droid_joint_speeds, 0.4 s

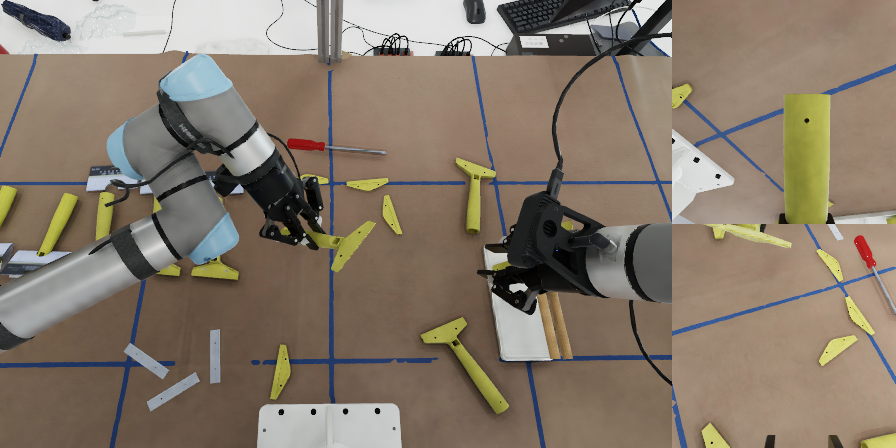R joints 29 -90 137 -74 99 7, 335 -242 244, 26 30 -92, 91 -40 13, 40. L joints -41 -132 -83 -121 -154 -140, 396 27 183, -43 -49 -76, 83 -54 -12, 25. Camera 188 6 779, 36 -2 -93, -2 -100 2

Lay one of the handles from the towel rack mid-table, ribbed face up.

[0.42, -0.15, -0.05, -0.52, 0.47, 1.10, 0.54, 0.05, -0.05, -0.14, 0.69, 0.46, -0.05, 1.00]
